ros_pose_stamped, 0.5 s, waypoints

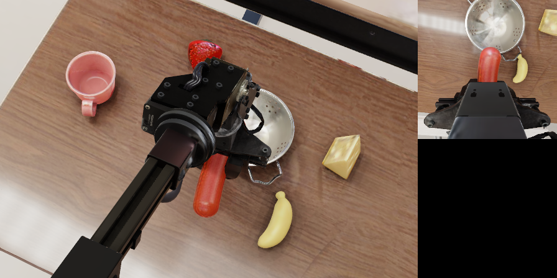R 277 -12 119, -6 -1 -100, 8 -100 1, 24. Camera 60 -95 771, 33 14 -93, 39 -92 0
pose: {position: {x: 0.2769, y: -0.0119, z: 0.1186}, orientation: {x: 0.999, y: 0.040, z: -0.029, w: 0.005}}
gripper: {position: 0.0243}

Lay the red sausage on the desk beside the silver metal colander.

pose: {position: {x: 0.2822, y: 0.0393, z: 0.0386}, orientation: {x: 0.994, y: 0.113, z: -0.007, w: 0.003}}
gripper: {position: 0.0125}
